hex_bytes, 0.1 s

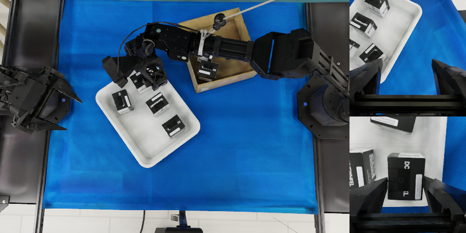R -99 796 268, -19 97 -15, -58 1 81, 48. L -262 652 126, 63 72 -30, -43 0 -90, 70. Camera 877, -1 98 18, 100 1 0

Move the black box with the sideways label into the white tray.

7F4804823800800800619800800800800800800000
